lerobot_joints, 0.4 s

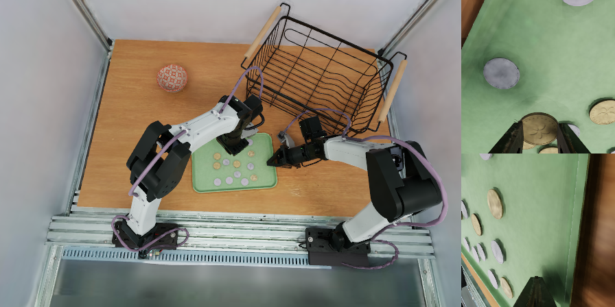R joints 18 105 45 -18 -47 16, 250 -95 13, -9 74 -67, 7 -67 -74, 0. L joints -41 122 92 -64 0 6, 290 50 40, -6 5 -100, -74 -67 1, 24. Camera 16 48 823, 31 0 -95, 3 -100 1
{"right_j1.pos": 17.8, "right_j2.pos": 105.5, "right_j3.pos": 44.9, "right_j4.pos": -17.9, "right_j5.pos": -46.6, "right_j6.pos": 15.9, "right_grip.pos": 0, "left_j1.pos": -41.1, "left_j2.pos": 122.3, "left_j3.pos": 92.1, "left_j4.pos": -64.2, "left_j5.pos": 0.0, "left_j6.pos": 6.5, "left_grip.pos": 26}

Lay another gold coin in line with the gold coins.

{"right_j1.pos": 17.9, "right_j2.pos": 105.9, "right_j3.pos": 44.8, "right_j4.pos": -18.4, "right_j5.pos": -43.8, "right_j6.pos": 16.1, "right_grip.pos": 0, "left_j1.pos": -23.3, "left_j2.pos": 106.4, "left_j3.pos": 75.0, "left_j4.pos": -59.0, "left_j5.pos": -0.2, "left_j6.pos": 14.4, "left_grip.pos": 14}
